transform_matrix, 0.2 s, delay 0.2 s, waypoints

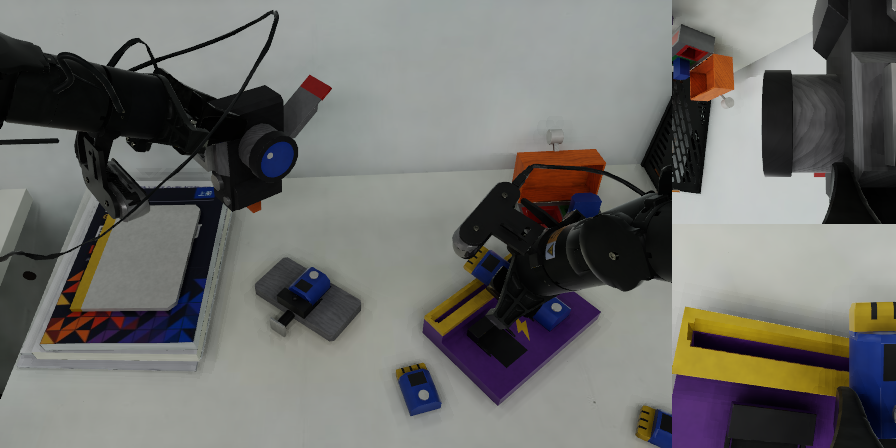R 390 -141 66, 49 19 -85, 70 -67 25, 34. L 467 158 237, 51 -65 -57, 76 64 -6, 38. Camera 6 29 581, 67 3 -74, 0 -100 -4
right matrix: 0.528 0.696 0.486 0.390 0.713 -0.675 0.192 -0.141 0.461 0.245 -0.853 0.066; gripper: 0.034
left matrix: -0.401 0.764 0.505 0.467 0.407 0.643 -0.649 0.158 -0.821 -0.055 -0.569 0.237; gripper: 0.038

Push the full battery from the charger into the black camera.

right matrix: 0.299 0.688 0.661 0.451 0.755 -0.594 0.277 -0.107 0.583 0.416 -0.697 0.101; gripper: 0.022
left matrix: -0.400 0.759 0.514 0.467 0.404 0.649 -0.644 0.158 -0.823 -0.050 -0.566 0.237; gripper: 0.022
